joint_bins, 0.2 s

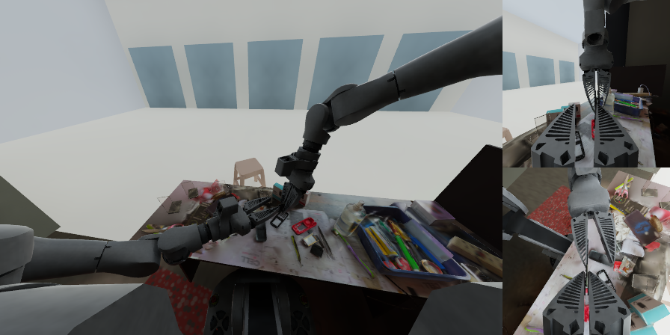R joints 62 -40 -143 -115 55 -17 52, 256 -94 179, -16 26 -95, 93 37 -5, 6. L joints 24 76 103 -126 -42 -31 7, 265 -46 192, 49 -87 -6, -87 -49 0, 45. Base. Camera -119 24 608, 84 1 -54, 0 -100 -2

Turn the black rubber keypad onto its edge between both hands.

128 129 129 127 130 127 127 41 128 128 128 128 128 128 128 96 128 128 128
